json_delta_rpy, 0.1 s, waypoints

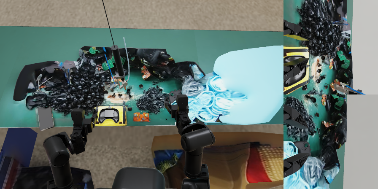R 567 -187 129, 87 10 -48, 12 -99 0, 69. L 478 269 120, 85 0 -53, 2 -100 2, 51. Camera 36 -5 1150, 47 0 -88, 1 -100 1

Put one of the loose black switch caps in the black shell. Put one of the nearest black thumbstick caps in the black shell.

{"right": {"position": {"x": 28.0, "y": 15.5, "z": -13.8}, "rotation": {"roll": -0.1, "pitch": 3.9, "yaw": -0.4}, "grip": 0.59}, "left": {"position": {"x": 0.8, "y": 21.0, "z": -21.2}, "rotation": {"roll": -0.1, "pitch": 7.2, "yaw": 4.1}, "grip": 0.39}}
